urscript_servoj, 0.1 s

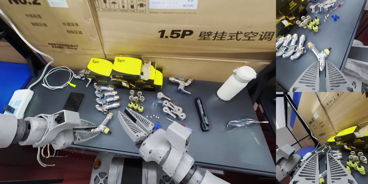R joints -99 -23 -7 -121 47 -30 19, 524 26 149, 66 75 -10, 62 -61 -50, 24. L joints 35 73 63 -122 -43 49 -31, 496 157 31, 27 -43 -86, -91 -40 -8, 18. Camera 353 -37 562, 53 5 -85, 5 -100 -2
servoj([-1.7210, -0.3958, -0.1307, -2.1056, 0.8199, -0.5162, 0.3365]) # right
rq_move(204) # right
servoj([0.6113, 1.2771, 1.0926, -2.1281, -0.7505, 0.8554, -0.5438]) # left
rq_move(216) # left

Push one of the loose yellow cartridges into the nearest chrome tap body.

rq_move(201) # right
servoj([0.6295, 1.2797, 1.0886, -2.1403, -0.7422, 0.8608, -0.5295]) # left
rq_move(255) # left
